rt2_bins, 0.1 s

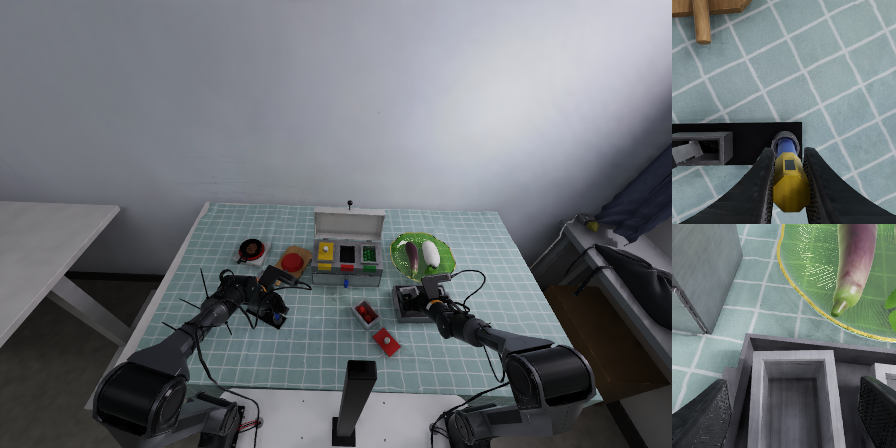R 345 -225 89, 74 14 -66, 19 -98 1, 71. L 277 214 121, 32 -16 -93, -44 -90 0, 15. Camera -110 38 865, 70 0 -71, 2 -100 2

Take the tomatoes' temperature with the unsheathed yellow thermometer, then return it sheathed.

0 126 130 127 127 128 129 74 128 129 130 128 127 128 233
